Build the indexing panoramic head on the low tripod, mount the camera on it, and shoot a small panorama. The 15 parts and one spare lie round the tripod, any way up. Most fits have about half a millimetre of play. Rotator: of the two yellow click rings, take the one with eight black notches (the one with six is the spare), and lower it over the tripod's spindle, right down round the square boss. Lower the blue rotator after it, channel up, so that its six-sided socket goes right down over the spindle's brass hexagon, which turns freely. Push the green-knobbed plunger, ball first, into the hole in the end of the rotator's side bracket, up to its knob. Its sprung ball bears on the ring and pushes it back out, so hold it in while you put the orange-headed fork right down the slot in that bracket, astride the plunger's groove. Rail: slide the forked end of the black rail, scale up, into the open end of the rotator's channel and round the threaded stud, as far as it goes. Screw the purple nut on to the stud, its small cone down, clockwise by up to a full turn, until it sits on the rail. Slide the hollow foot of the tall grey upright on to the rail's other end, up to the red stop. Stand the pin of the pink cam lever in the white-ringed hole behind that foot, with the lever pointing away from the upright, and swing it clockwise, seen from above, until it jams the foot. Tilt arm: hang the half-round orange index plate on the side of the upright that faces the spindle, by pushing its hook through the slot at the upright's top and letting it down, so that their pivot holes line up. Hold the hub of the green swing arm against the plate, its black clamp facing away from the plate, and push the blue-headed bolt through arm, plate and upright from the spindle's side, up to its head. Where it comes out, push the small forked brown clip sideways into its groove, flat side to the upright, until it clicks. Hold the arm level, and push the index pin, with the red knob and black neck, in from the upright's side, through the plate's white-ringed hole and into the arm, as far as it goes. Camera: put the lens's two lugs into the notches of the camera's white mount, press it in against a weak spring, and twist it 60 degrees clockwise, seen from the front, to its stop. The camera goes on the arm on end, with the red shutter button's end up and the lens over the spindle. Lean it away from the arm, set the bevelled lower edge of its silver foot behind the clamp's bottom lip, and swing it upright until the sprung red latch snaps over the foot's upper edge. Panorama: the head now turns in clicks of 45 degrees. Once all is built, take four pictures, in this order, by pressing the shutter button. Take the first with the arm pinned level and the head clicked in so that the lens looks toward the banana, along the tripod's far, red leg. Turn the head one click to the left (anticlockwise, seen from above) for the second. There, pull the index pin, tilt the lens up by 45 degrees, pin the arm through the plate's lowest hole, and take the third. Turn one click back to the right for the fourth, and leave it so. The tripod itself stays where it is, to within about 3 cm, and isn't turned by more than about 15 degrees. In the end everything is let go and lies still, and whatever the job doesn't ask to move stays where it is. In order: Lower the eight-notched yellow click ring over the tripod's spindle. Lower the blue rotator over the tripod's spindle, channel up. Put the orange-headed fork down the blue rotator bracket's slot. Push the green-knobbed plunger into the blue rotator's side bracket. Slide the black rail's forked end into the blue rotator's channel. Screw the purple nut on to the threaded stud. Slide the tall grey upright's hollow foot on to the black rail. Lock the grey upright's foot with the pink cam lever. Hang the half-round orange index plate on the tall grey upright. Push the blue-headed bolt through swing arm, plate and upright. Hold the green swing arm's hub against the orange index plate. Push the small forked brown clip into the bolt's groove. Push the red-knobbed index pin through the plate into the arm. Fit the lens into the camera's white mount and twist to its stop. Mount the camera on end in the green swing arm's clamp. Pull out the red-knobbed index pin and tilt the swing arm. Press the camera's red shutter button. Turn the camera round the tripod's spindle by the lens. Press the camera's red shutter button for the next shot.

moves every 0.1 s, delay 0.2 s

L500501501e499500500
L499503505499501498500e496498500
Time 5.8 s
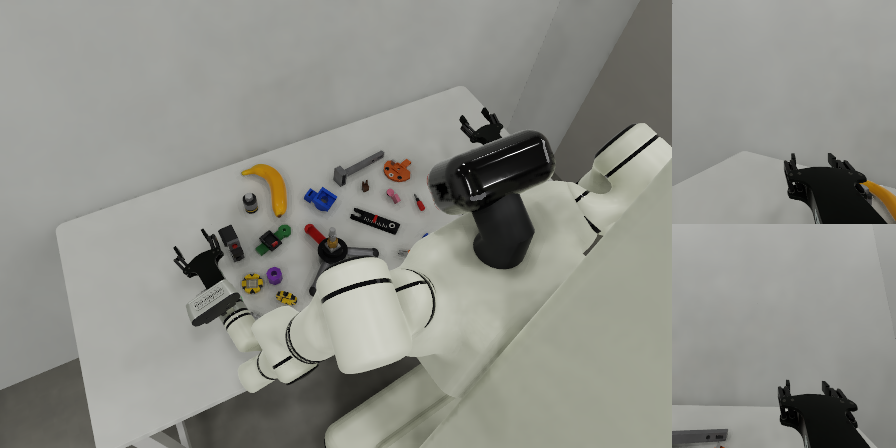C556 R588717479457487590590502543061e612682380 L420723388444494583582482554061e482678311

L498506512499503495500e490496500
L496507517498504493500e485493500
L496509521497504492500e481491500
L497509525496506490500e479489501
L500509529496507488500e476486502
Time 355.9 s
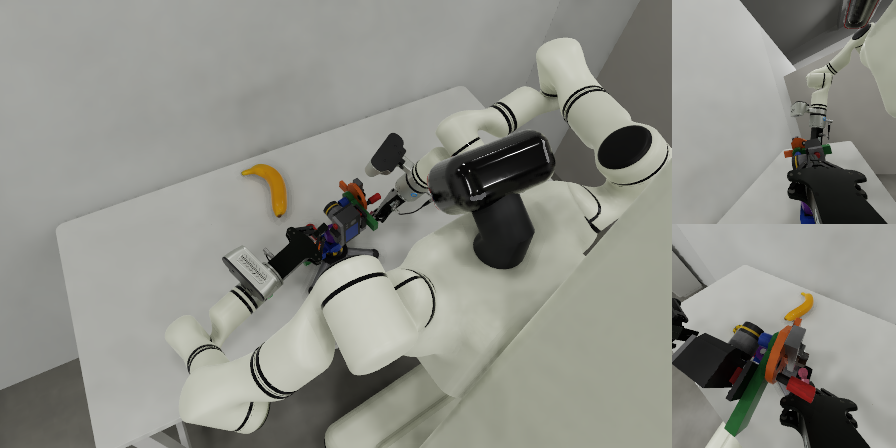C556 R522728407460590518550505586009e598640418 L496698382568499573571526434000e465666289

R500501498500506500492
R500501498500505500492
hold
hold
hold
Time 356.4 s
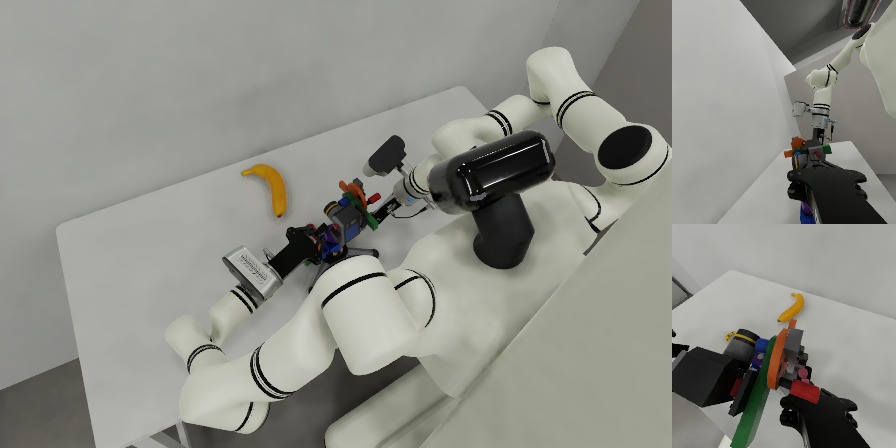C556 R521728406462590522560505580009e595643417 L496698382568499573571526434000e465666289

hold
R501501499500500499514
R500501499500500499511
R500501499500500500508
hold
hold
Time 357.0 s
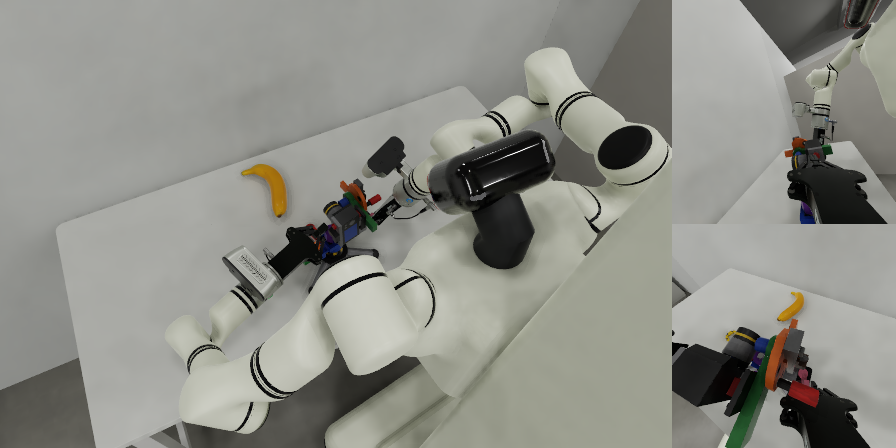C556 R521728406463590522560505580019e594643417 L496698382568499573571526434000e465666289

hold
R508496495
R516493489
R518491490502493498500
R516490494504486497500
R508491501505483497500
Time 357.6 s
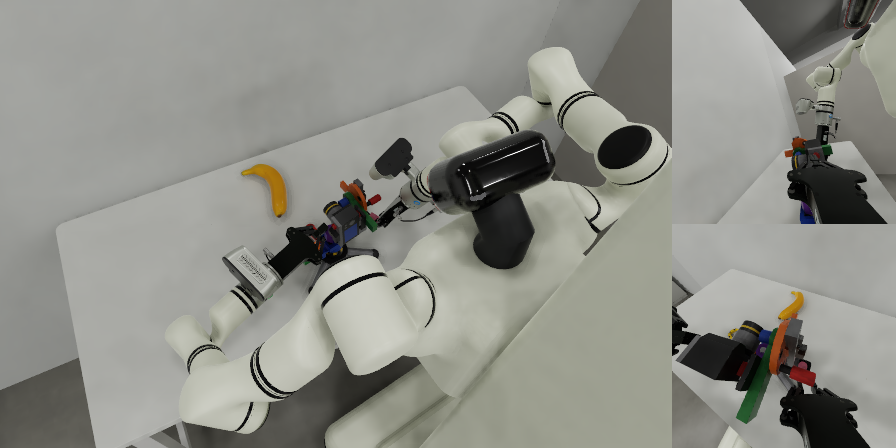C556 R525726403463590522558505581019e596642417 L496698382568499573571526434000e465666289

R502493505505482498500
R499493507505482498500
R501494507505482498500
R499493508505483498500
R500494508505483498500
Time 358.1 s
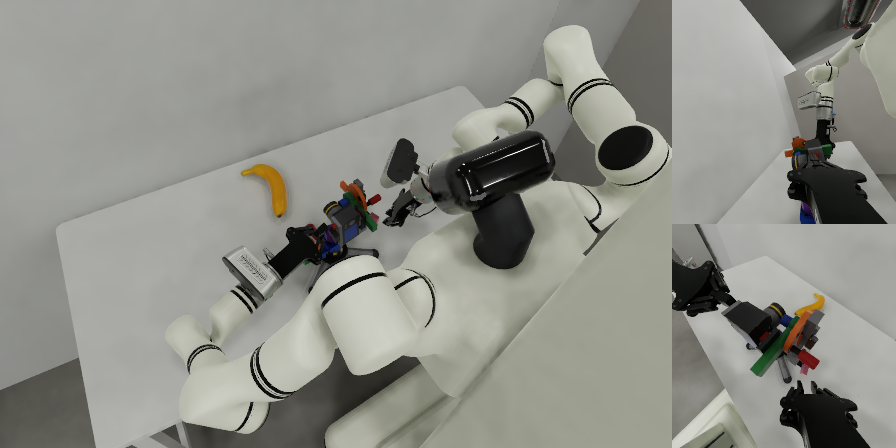C556 R529723402461591516528495596019e600634420 L496698382568499573571526434000e465666289

R499493508506482499500
R500494508506482499500
R499494507505482499500e509490500
R499493507505483499500e510492500
R500495507505484499500
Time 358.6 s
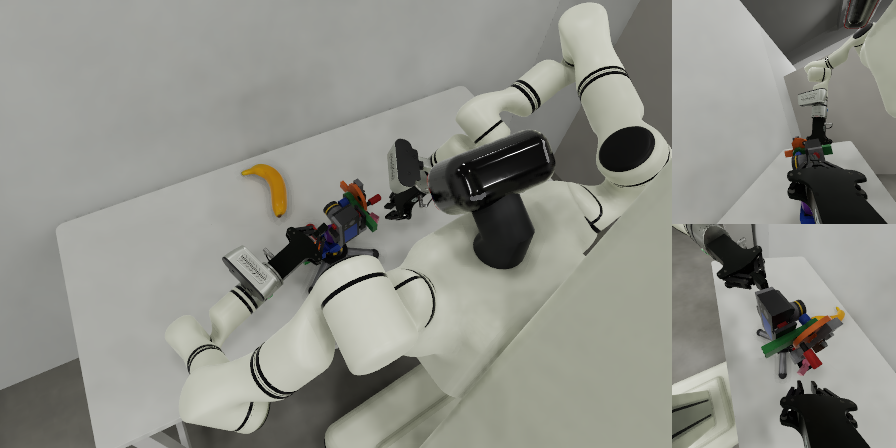C556 R529720405459591511493485599019e603624421 L496698382568499573571526434000e465666289

R500495507505483500500
R499493507505483500500
R500493507506483500500
R498493508506482501500e510496499
R499493507506482501500e511500499
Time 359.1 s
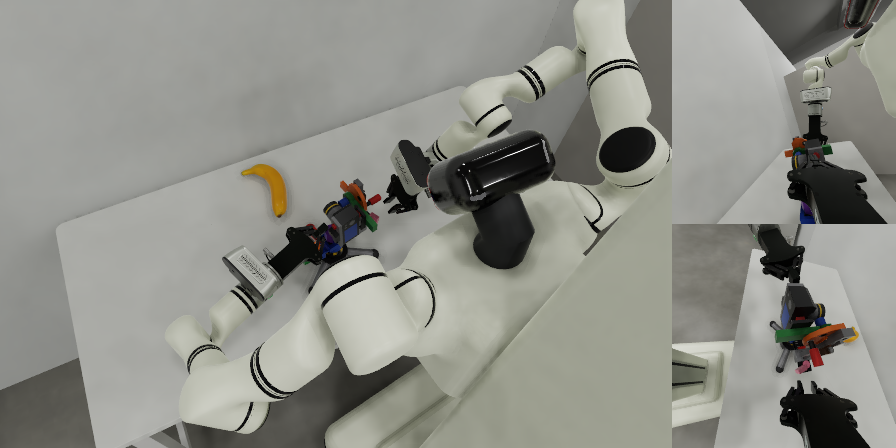C556 R529718407458591506460476589019e607618420 L496698382568499573571526434000e465666289

R502496506505485500500
R501495506505484501500
R499494507505483501500
R499493508506483501500e509501499
R498493507506483502500e511506499
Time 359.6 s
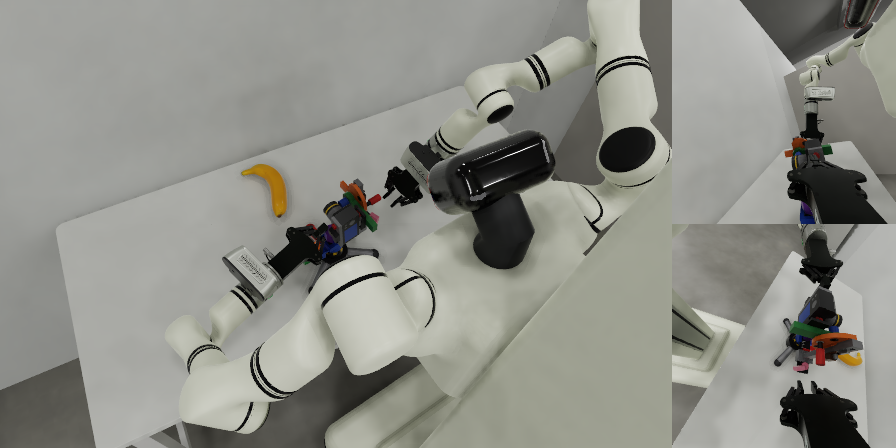C556 R530715409456590500432467566019e611615419 L496698382568499573571526434000e465666289

R503498505505484501500
R502496506506485501500
R499494506506484503500
R499495505507484503500
R501496505507485503500
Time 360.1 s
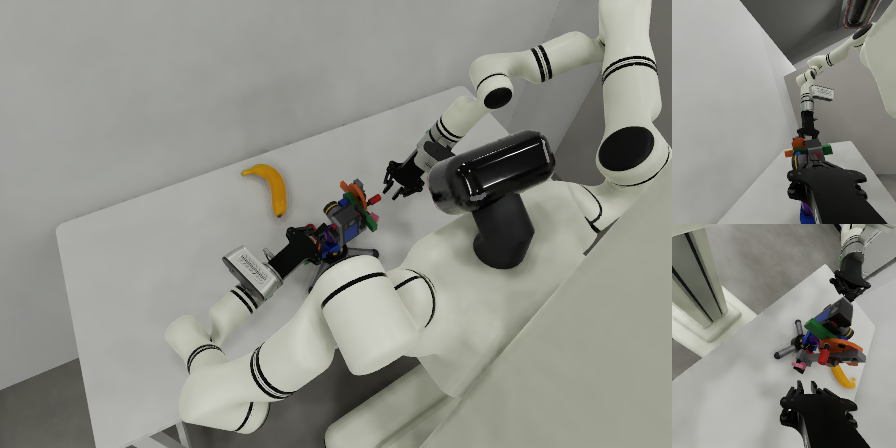C556 R529712412455589496416459535019e614615419 L496698382568499573571526434000e465666289

R499495503508484504500
R500496504508486504500
R500496502510485504500
R500496501510485504500
R499496501510485504500
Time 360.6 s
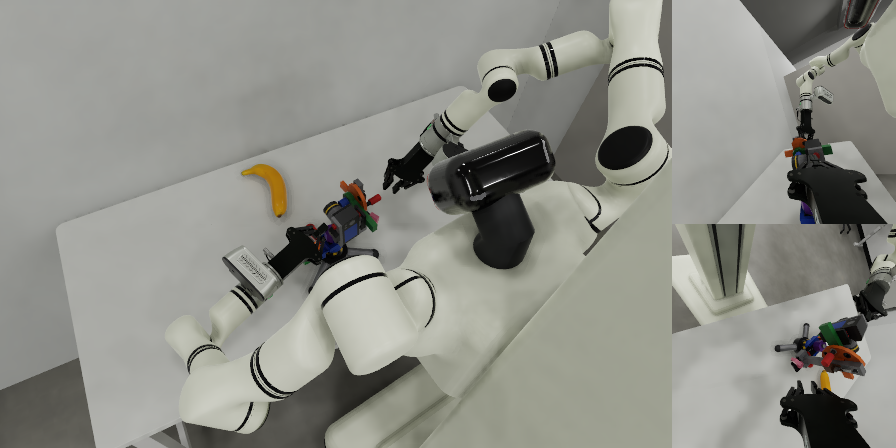C556 R529710413451587495413451501019e618615418 L496698382568499573571526434000e465666289

R499496501511486504500
R499496500511485505500
R499496500511485504500e510505497
R500498501506493502500
hold
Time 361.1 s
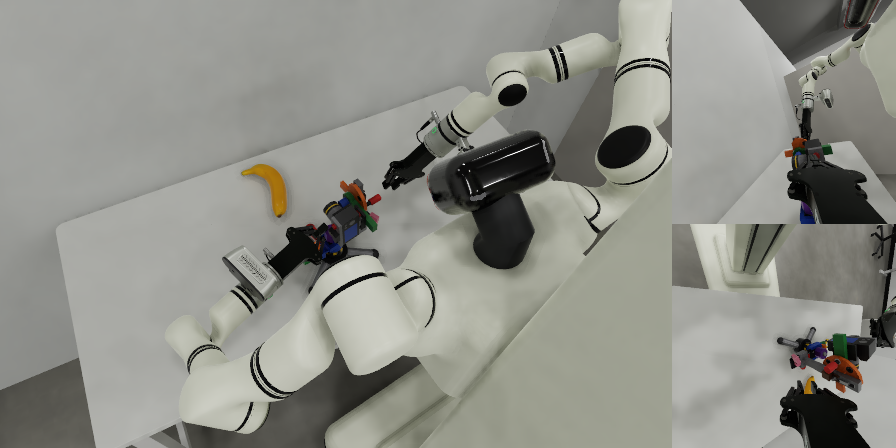C556 R528708413445584497422448466019e621616417 L496698382568499573571526434000e465666289

hold
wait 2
R500498499506493502500
R499497500511487503500
R500496501512486504500
R500496501512486504500
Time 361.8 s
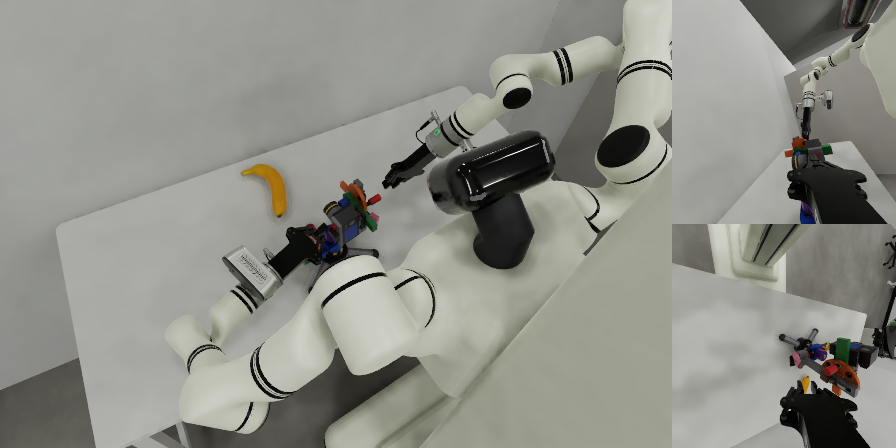C556 R528707413443582499428450453019e623617416 L496698382568499573571526434000e465666289

R500497501512486503500
R499496501512486503500
R499495501512487504500
R500496501512487504500
R501497500513487503500
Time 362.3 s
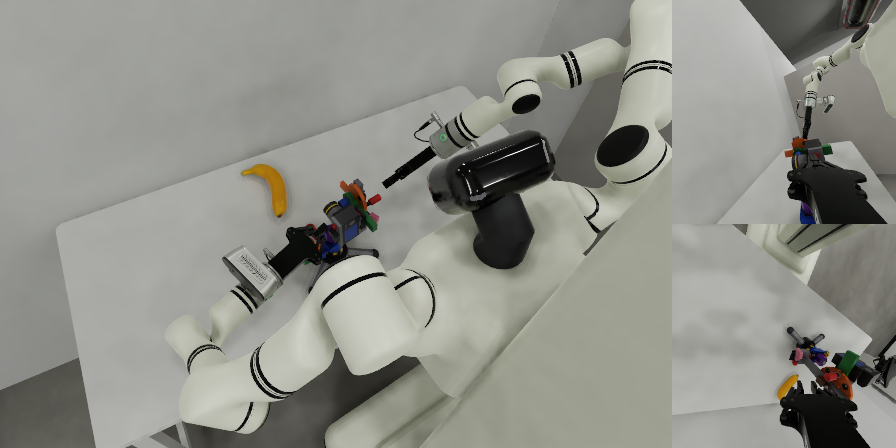C556 R528705413438579501448460425019e626616415 L496698382568499573571526434000e465666289

R500496501513488503500
R499495500513487503500
R500496501513487503500
R499496501514487503500
R500496501514488503500
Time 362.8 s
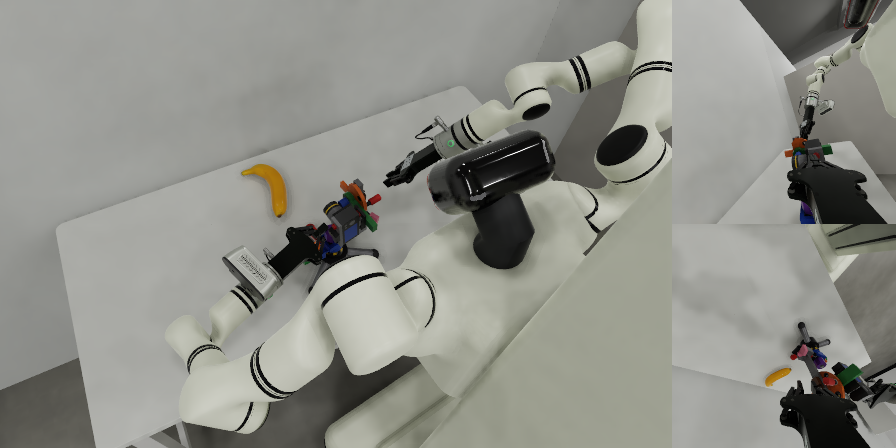C556 R527703413433574504471479407019e629616414 L496698382568499573571526434000e465666289

R499496500514487503500
R500496500514488502500
R500496500514488502500
R500497500515488502500
R500496501515488502500
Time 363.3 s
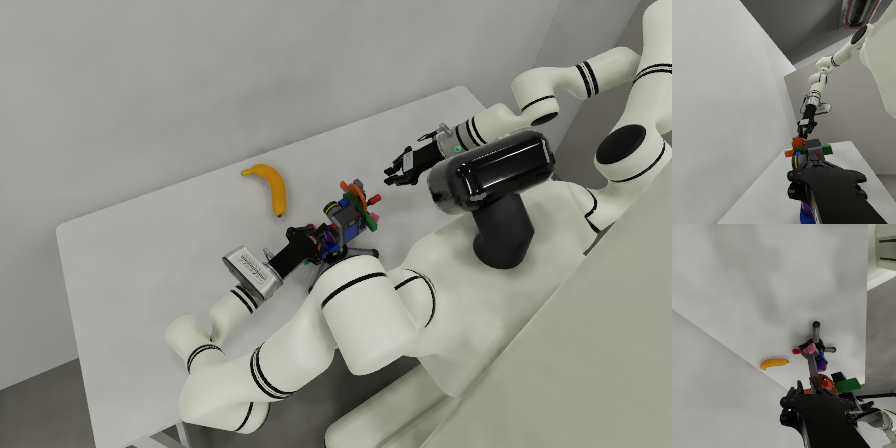C556 R527701413429570507495504400019e632617413 L496698382568499573571526434000e465666289

R500497499514488502500
R500496500514489502500
R500496500515489502500
R499496499515489502500
R499497499515489502500
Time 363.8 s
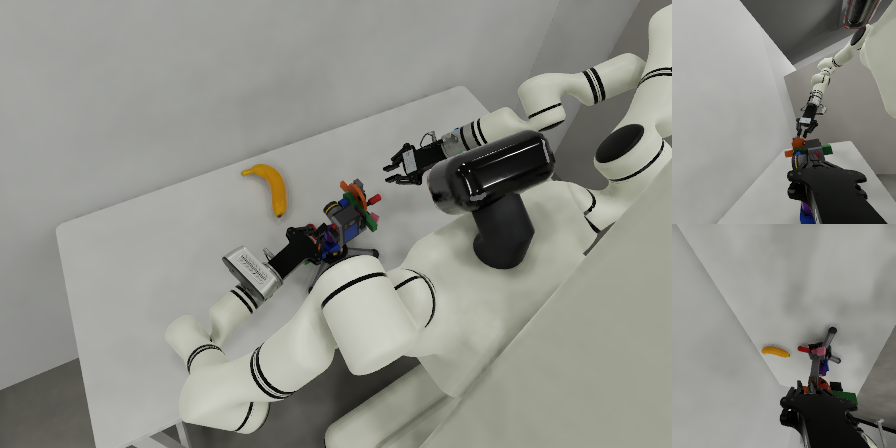C556 R527699414425565509517533407019e635619411 L496698382568499573571526434000e465666289

R499497499515489502500
R500497499515489502500
R499496499515490502500
R499496499516490502500
R500498497516491502500
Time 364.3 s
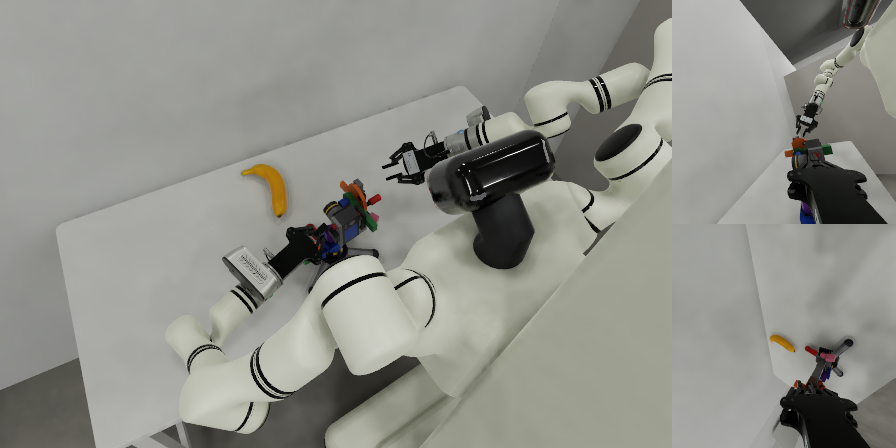C556 R526697414420560511533559426019e639623409 L496698382568499573571526434000e465666289

R501499495516493502500
R502502491517495502500
R502504488517497503500
R502507481516501505500
R503509477515504507500
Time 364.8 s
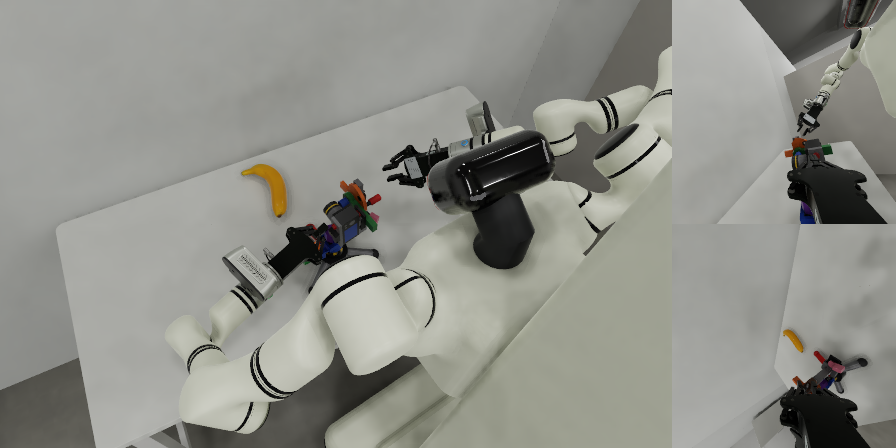C556 R526696412417552518540580455019e644634403 L496698382568499573571526434000e465666289

R502507482506504506500
R501507487503505504500e506529464
R501506487507504504500e504527459
R501507488506504504500
R501507490504504503500
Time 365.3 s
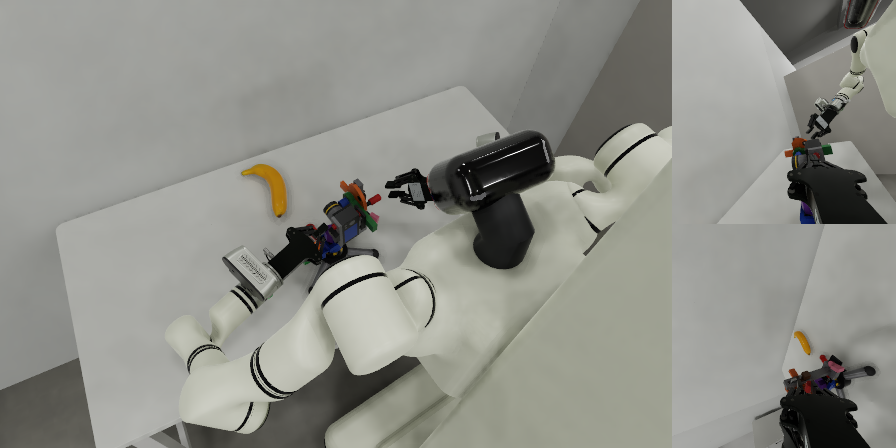C556 R527699403414539532531591473019e650656383 L496698382568499573571526434000e465666289

R501505492502503503500
R498505495501502502500
R496505499
R494504499501500501500
R494505500502501501500
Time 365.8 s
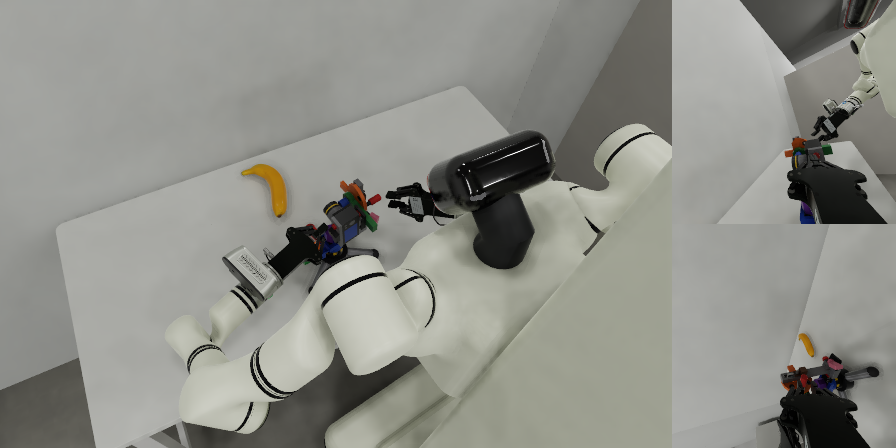C556 R527701399414533538526594478019e650664365 L496698382568499573571526434000e465666289

R495504499
R497502499
hold
Re500501495
Re500501495
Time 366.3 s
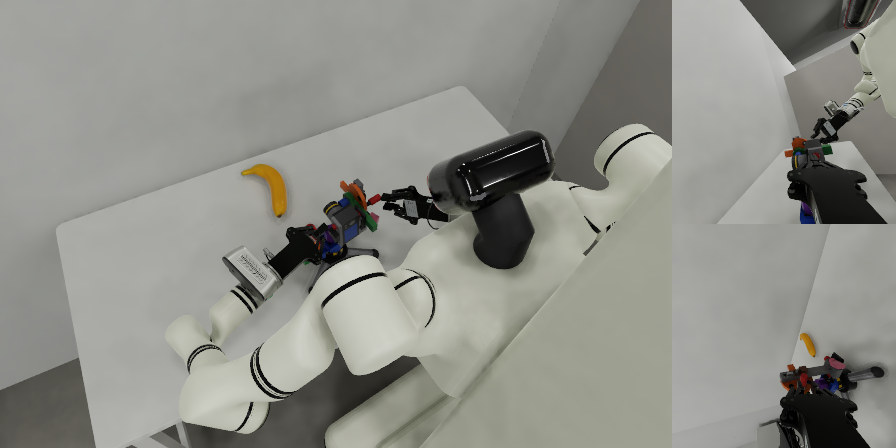C556 R525702399414531540524595479019e648667362 L496698382568499573571526434000e465666289

R500502499
hold
hold
hold
hold
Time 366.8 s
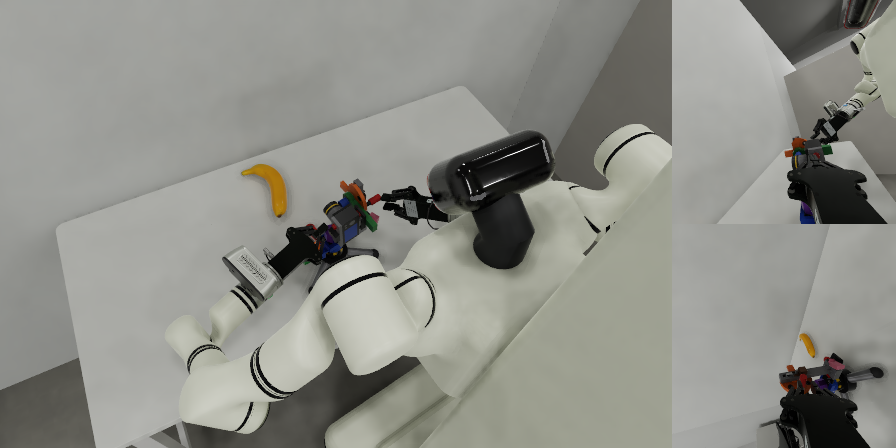C556 R525703399414531540524595479019e648668361 L496698382568499573571526434000e465666289

hold
hold
R498501501499500499500
R495501502497500498500
R494498501
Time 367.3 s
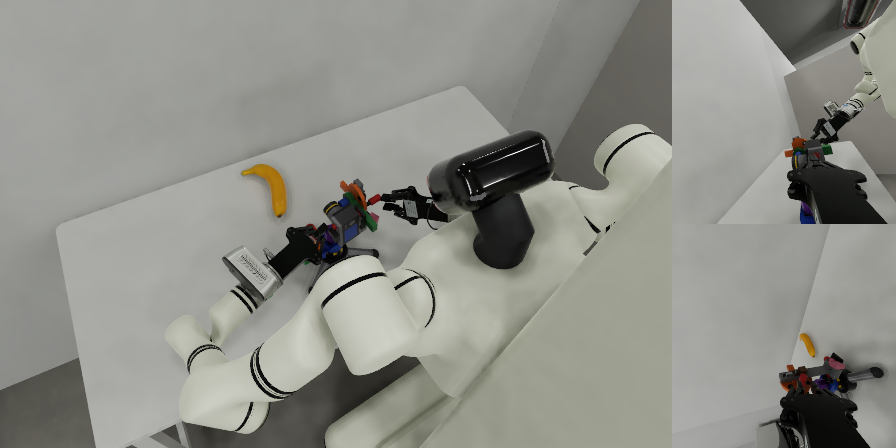C556 R525703399414532540525594478019e647668362 L496698382568499573571526434000e465666289

R494498501497500499500
R493500502495500497500
R494498501498499498500
R494498501498499499500
R494501501496500498500
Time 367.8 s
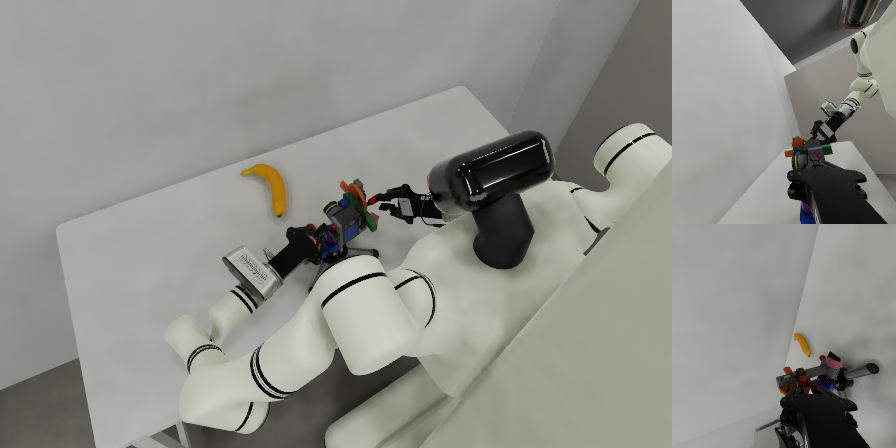C556 R522704400416538538528592472019e644668372 L496698382568499573571526434000e465666289

R494498501
R495498500
R497499500
R498500501
R498501501
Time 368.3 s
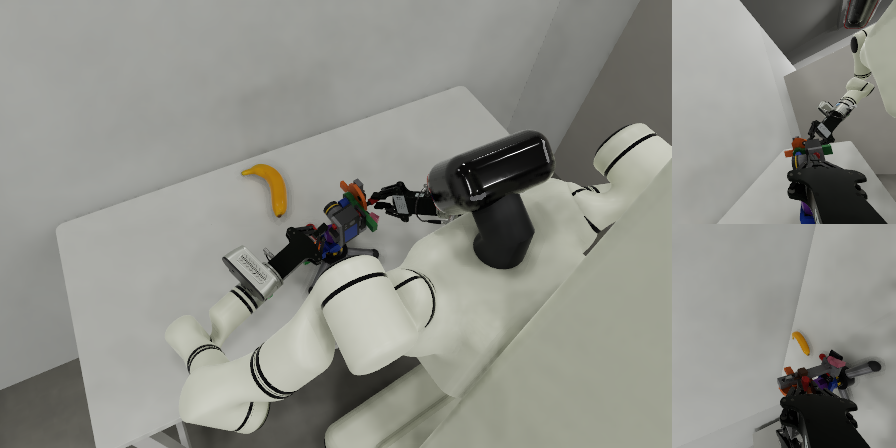C556 R520704401416540537530590469019e641669378 L496698382568499573571526434000e465666289

R497501501
R497501501
hold
hold
hold
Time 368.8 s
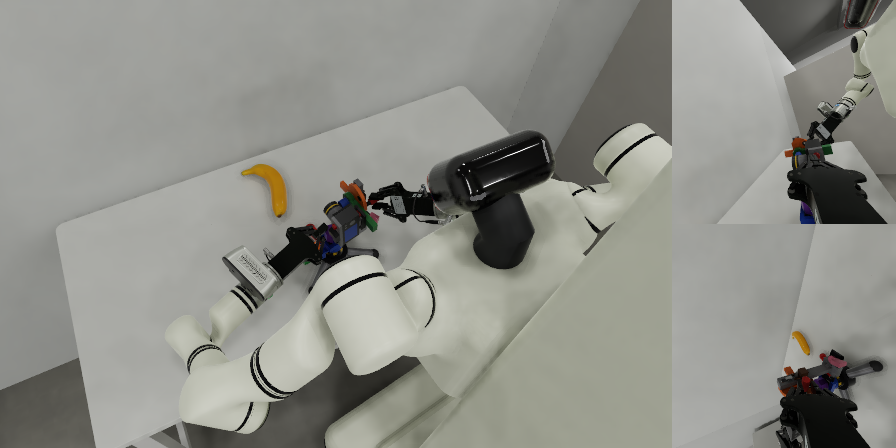C556 R519704401416541536530590469019e640669379 L496698382568499573571526434000e465666289

hold
R500500501500500499481
R500500500500500499481
R500499500500500500486
R500499500500500500486
R500499499500500500486
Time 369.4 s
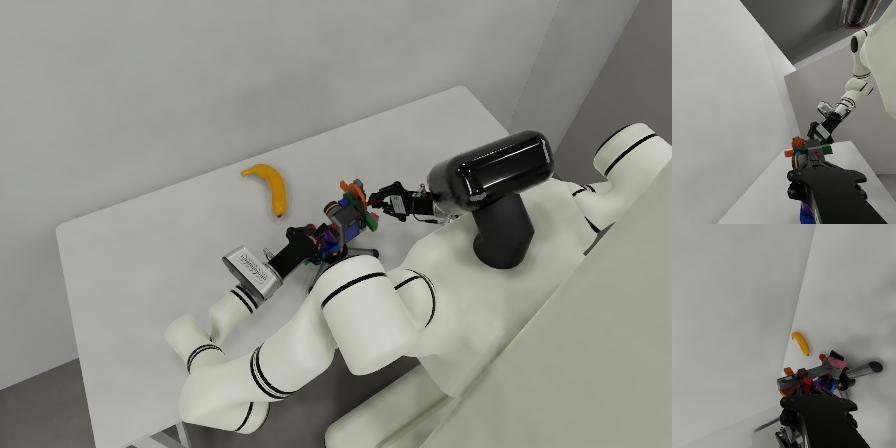C556 R519705401417541537531590469014e640669380 L496698382568499573571526434000e465666289

hold
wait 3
L503501501501500499500
L505502501502500497500
L507502502502499496500
L507502503503499496500
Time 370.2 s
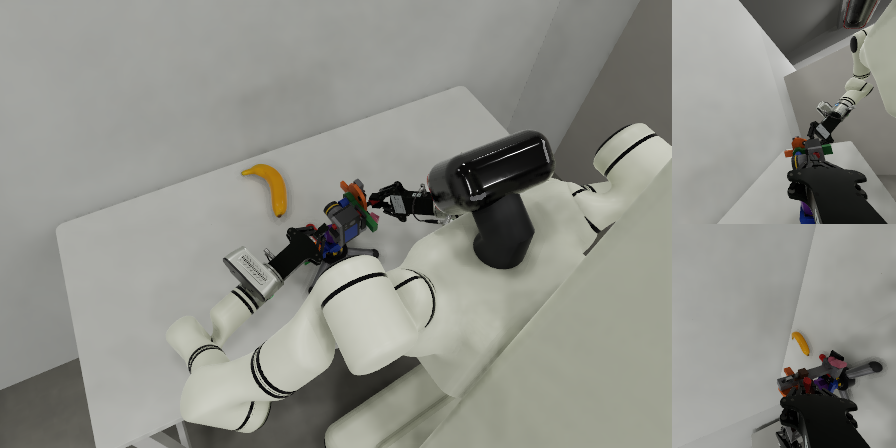C556 R519705401417541537531590469014e640669380 L496699382568498573571526435000e466667290

L505502502502500497500
L504500503
L503499502
L503499502
L503500502
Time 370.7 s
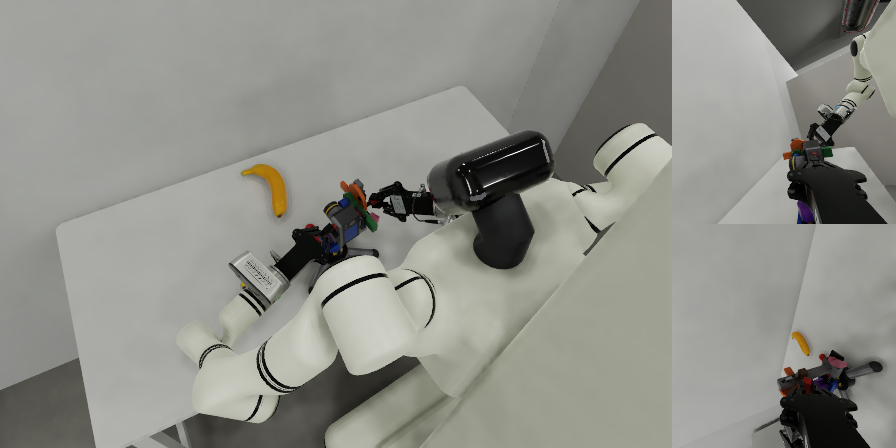C556 R519704401417541537531590469014e640669380 L498700383567493574573524436000e468670293

L503500501
L503500501
L503500501
L503501501
L502501500
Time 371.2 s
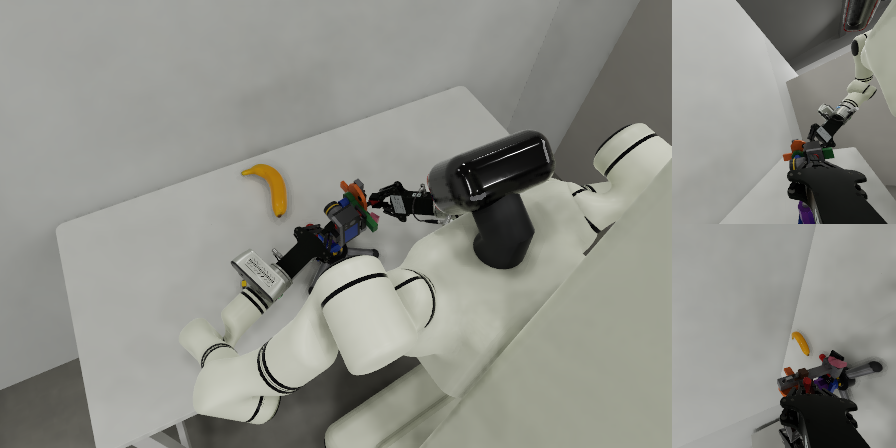C556 R519704401417541537531590469014e640669380 L499699383567492574573525436000e468670293

L502501500
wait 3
L497501497
L494501495
L491500494
L489500494
R499500504500496500490 L494499497498497499500
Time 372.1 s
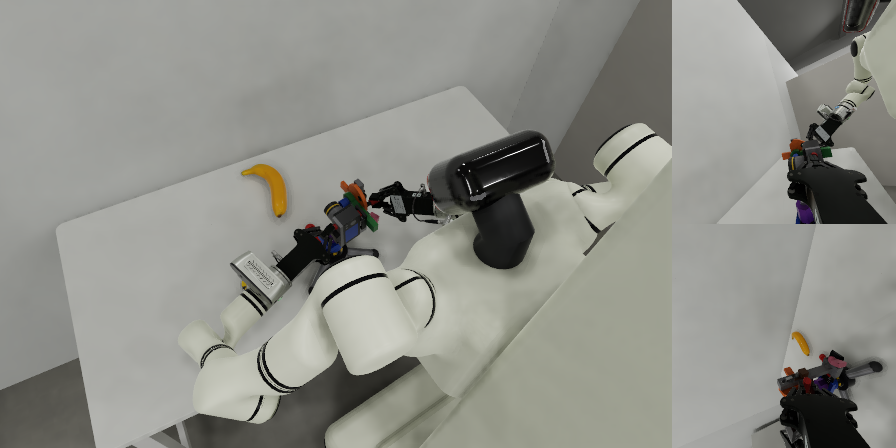C556 R519704401417541537531590469014e640669380 L499700382568493573573524435000e469670292

R498500507500492500490 L501498499496496497500
R498500511501489500490 L504499497495495496500
R497500512501487499490 L505500497495494495500
R497501514502486499490 L505501498494493494500
R496501515502486499490 L506500499494493493500
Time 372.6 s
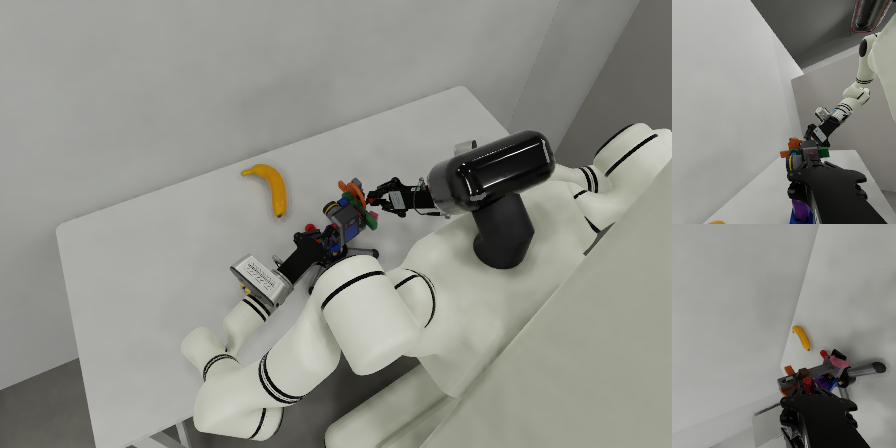C556 R517704403412541525533590471014e641661389 L499700381564494577577517438000e470669286

R496501515501486499490 L507499499495493493500
R494500515501485499490 L508500500494493492500
R493500515502485499490 L508500501495492491500
R492500514502485500490 L507499502496492492500
R492500513501485500490 L508499503496493491500
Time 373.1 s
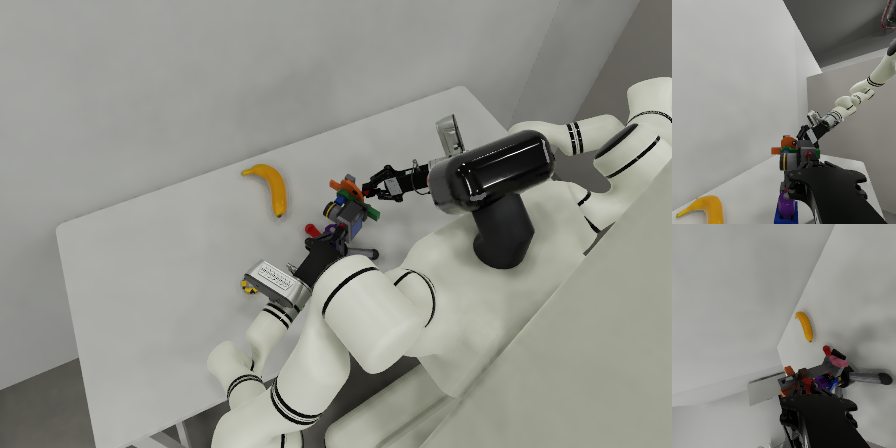C556 R515704408409541501540590482014e637647404 L504700381554495584584500446000e478669276

R492500512501487499490 L506499503497494492500
R493499508501492499490 L503499502498496495500
R494499506501494500490 L502499502498496496500
R494500506500493500490e484503506 L503499502499496495500
R493500506500492500490 L503499502499496494500
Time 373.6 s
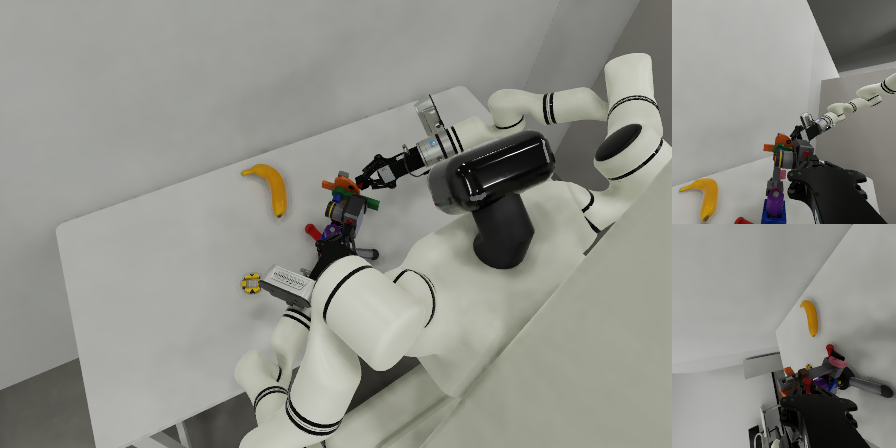C556 R512704412411542481544590492014e627643412 L508700382545495589588486455000e485670271

R492500506501492500490 L503500503499496494500
R492500506501492500490 L503499503499496495500
R494500504501494500490 L502499502499496496500e504500497
R497500502 L499499501500498498500
R499500502 L497500500
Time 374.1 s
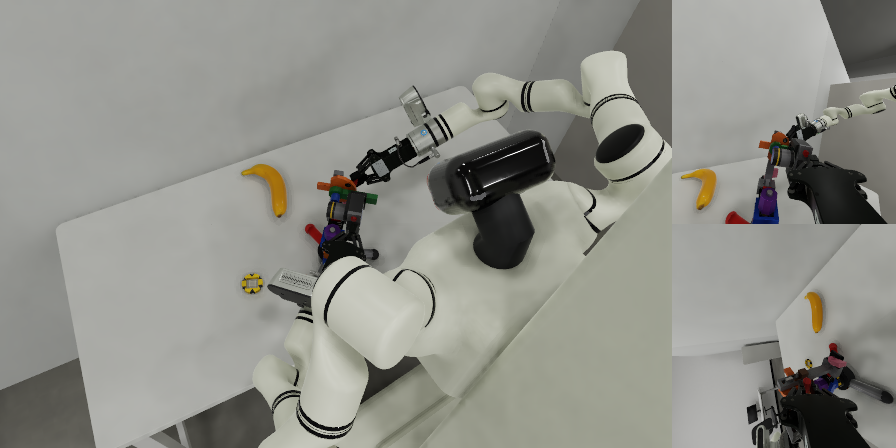C556 R509704414415541468544590498014e618644415 L511700383539493592589477461000e490671270

R499500502 L497500500
R499500502 L497500500
L497500500
L498500500
hold
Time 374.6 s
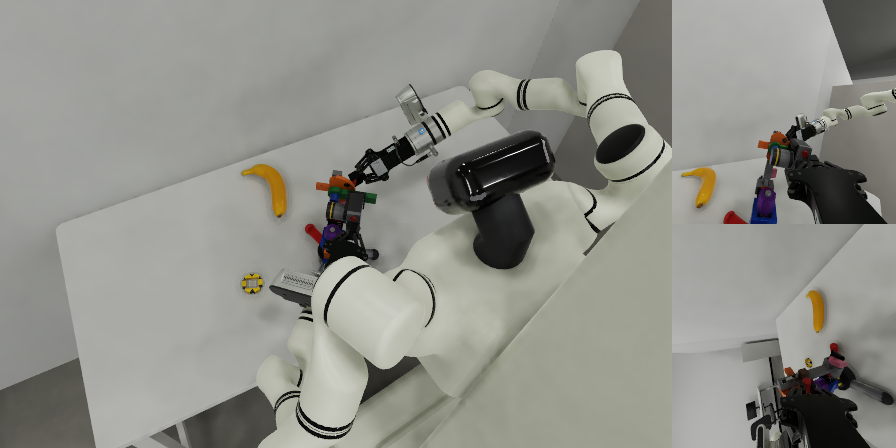C556 R508704414415542467544590499014e616644415 L511700383538492592589476462000e490671269

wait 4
L500500502
L500500504500498500500
L500500505
L501499506501498499500
L502499505
L501499504
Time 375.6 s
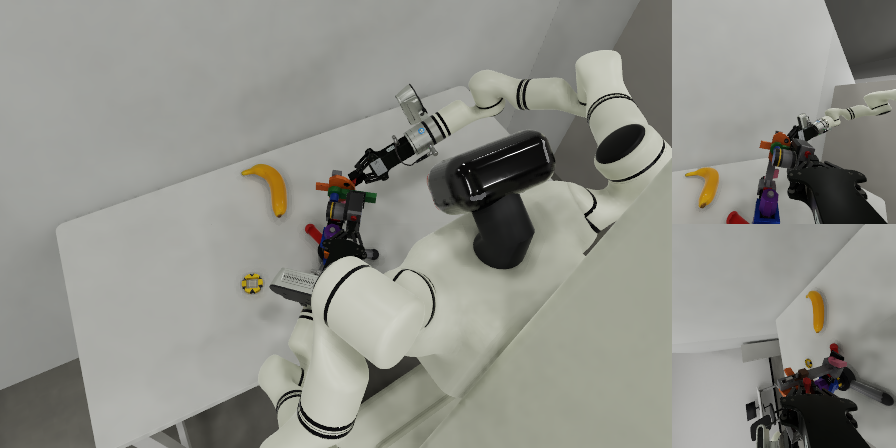C556 R508704415415542467544590499014e616644416 L510700385536492593590476463000e491671270

L501500503
L501499504
L501500504
L501499503
L501499503
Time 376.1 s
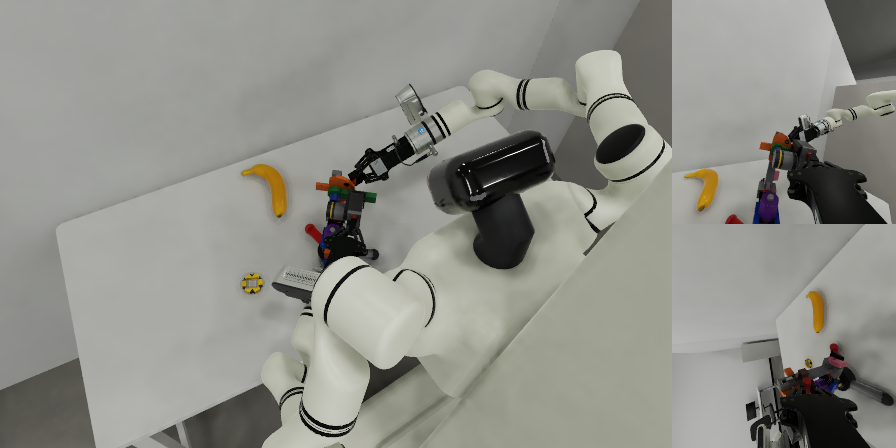C556 R508704415415542467544590499014e616644416 L510700386535492593590476464000e492672271

L501499504
L501499503
L501499501
hold
hold
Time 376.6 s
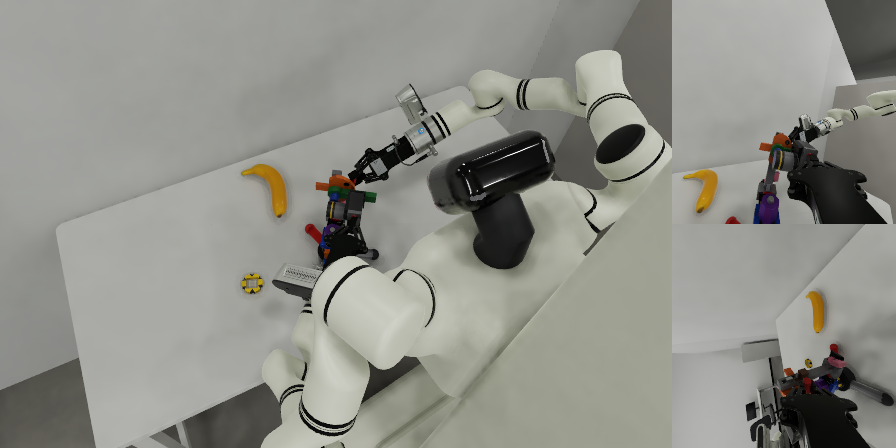C556 R508704415415542468544590499014e616644416 L511700387535492593590476464000e491672271

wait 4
L501500501
L501500502
L501500502
L500500502
L500500500
hold
hold
hold
L496501491
L493502482
L489504481497501493500
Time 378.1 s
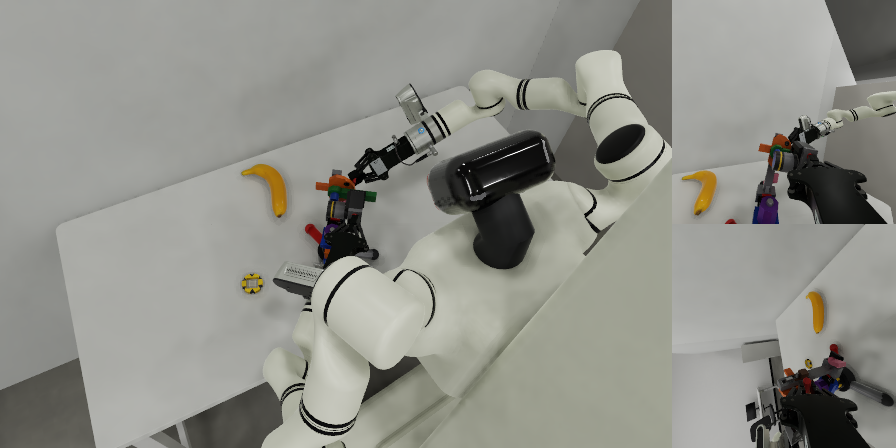C556 R508704415415542468544590499014e616644416 L511699387535491593590476464000e491672271

L487506483495502487500
L490505493494502485500
L494505501493503483500
L495504504494503483500
L494503504494503484500
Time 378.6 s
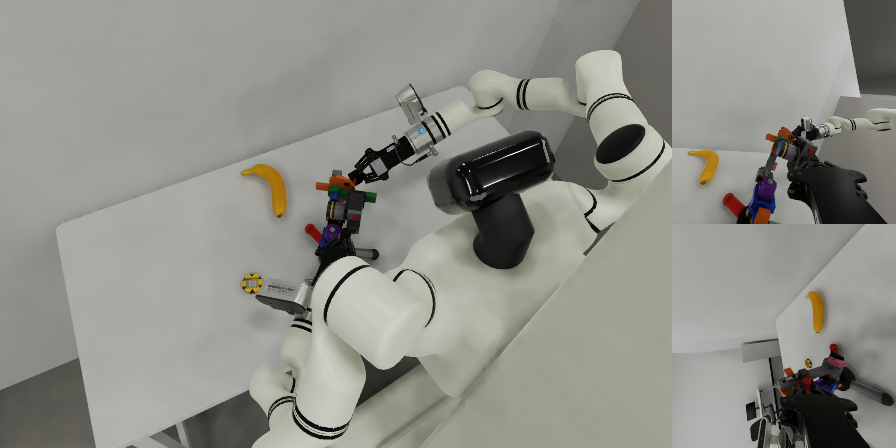C556 R508704415415542468544590499014e616644416 L506701381536491593582456464000e488670269

L495503504493503484540
L494503504493503483540
L494504505493503483535
L494504505494503484515
L494503505494503484500
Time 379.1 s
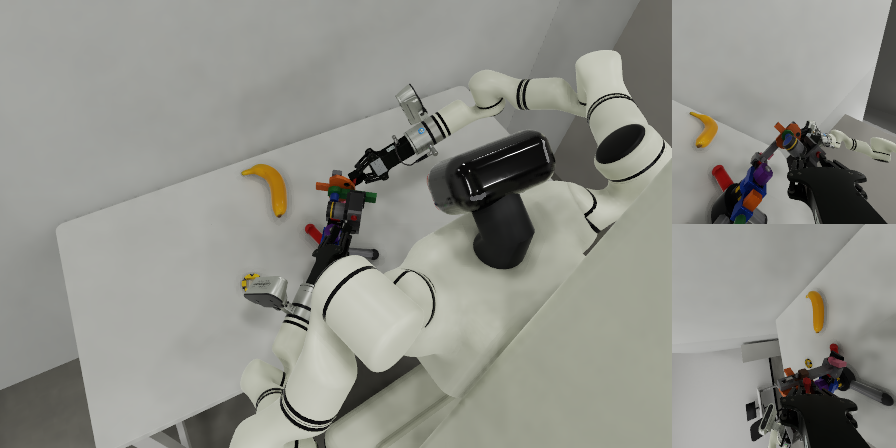C556 R508704415415542468544590499014e616644416 L503703383538492592561427469035e481670274

L494503505493503484500
L494503504493503484500
L494504504493502484500
L494503505493502483500
L494503505493503483500e486498514
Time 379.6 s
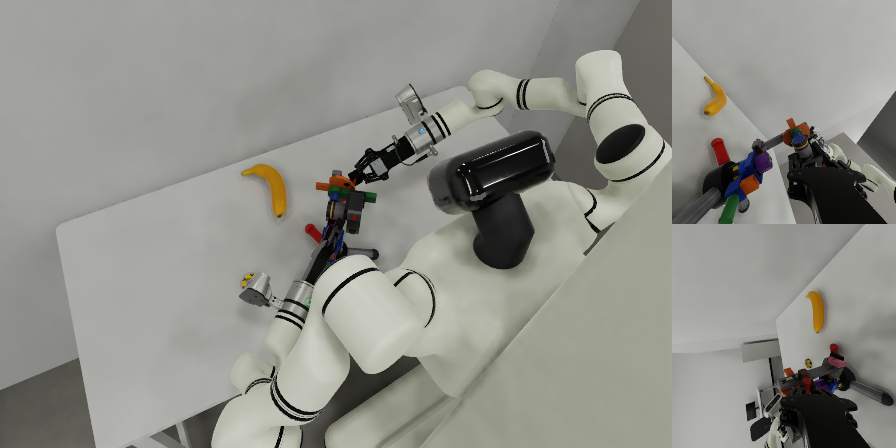C556 R508704415415542468544590499014e616644416 L500705386539492592533408478044e476670279

L494503505494503485500e486497514
L493501507494502486500
L498500507496502492500
L501500507499501497500
L502501507
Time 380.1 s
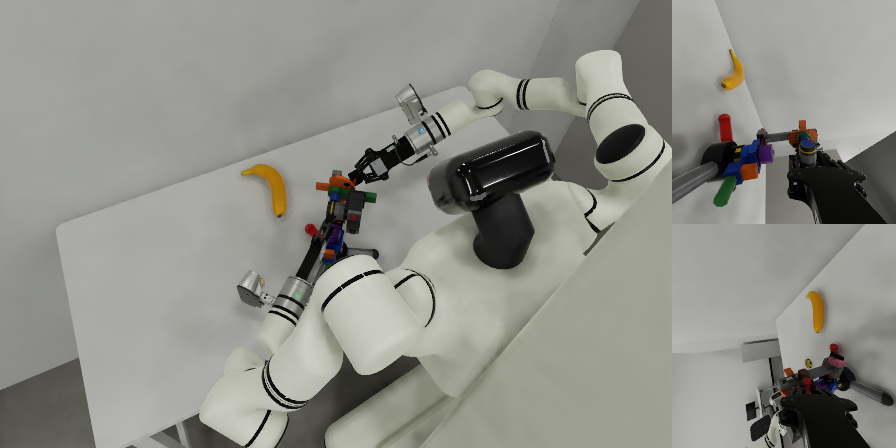C556 R508704415415542468544590499014e616644416 L498706389541491591504401489044e472670285

L503500507499500498500
L502500506
L501499503
hold
hold
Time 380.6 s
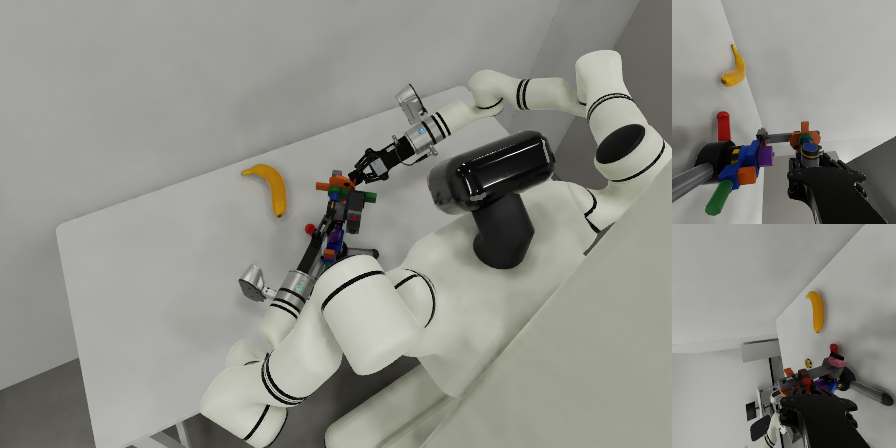C556 R508704415415542468544590499014e616644416 L498706392541492591501400490044e471670287

hold
L502499503499501499500
L504499506
L502499504
L502499504499501501500
L503499506
L502499503
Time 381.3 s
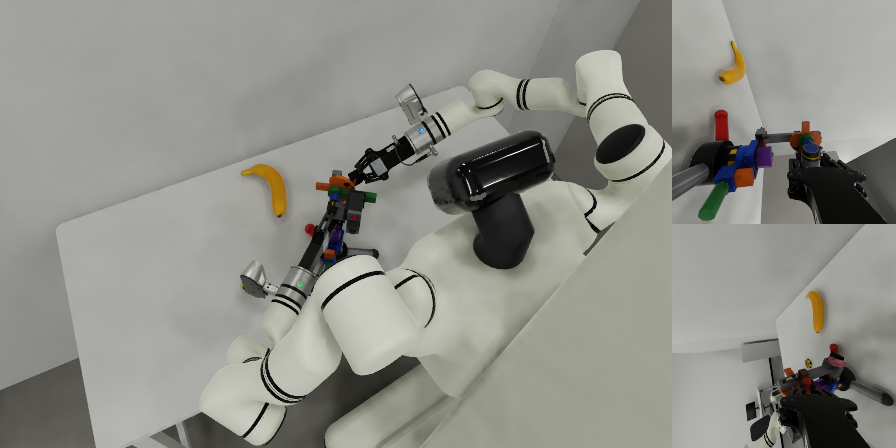C556 R508704415415542468544590499014e616644416 L499706394542493591501400492044e471670288

L503500503499501500500
L504500505
L502500504
L502499503
L502499503
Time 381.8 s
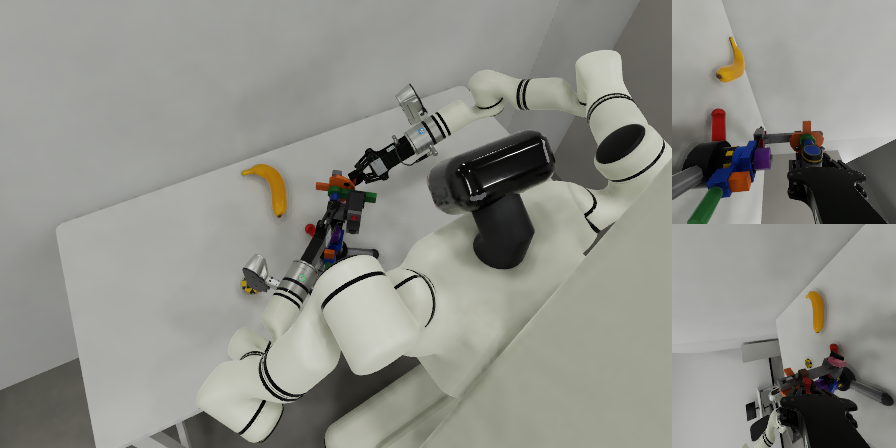C556 R508704415415542468544590499014e616644416 L501706396543494590501400493044e470670289

L502499504
L501499504
L501499502
hold
hold
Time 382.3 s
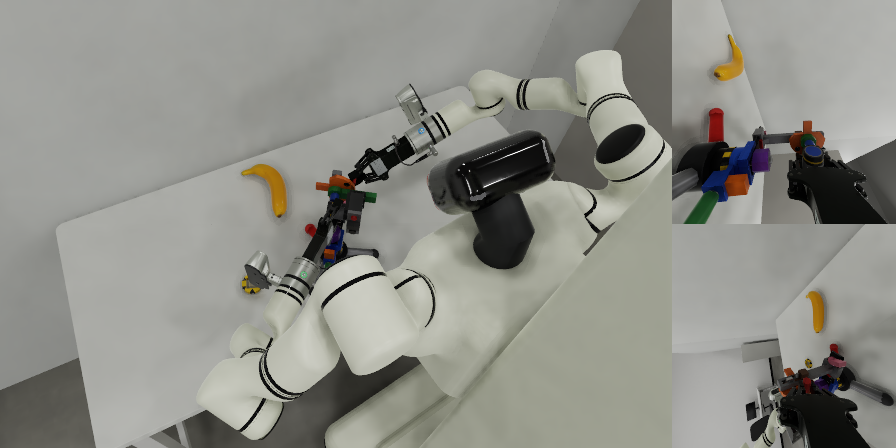C556 R508704415415542468544590499014e616644416 L502705397543494590501400493044e470670290

hold
L499500501499500500460
L499500500499500500460
L499500499500500500466
L500500500500500500466
L500500500500500500466
